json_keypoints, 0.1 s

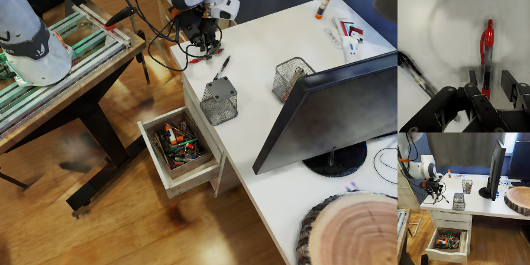R 268 415 25, 1 0 -100, -94 35 -1, 37. Camera 680 -92 681, -30 35 -89, 75 67 1
{"arm": {"points": [266.9, 415.4, 144.5, 294.5, 405.4, 24.7, 241.2, 425.1, 24.3]}}

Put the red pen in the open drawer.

{"arm": {"points": [269.0, 418.1, 132.4, 295.9, 408.3, 12.6, 243.3, 427.7, 12.3]}}
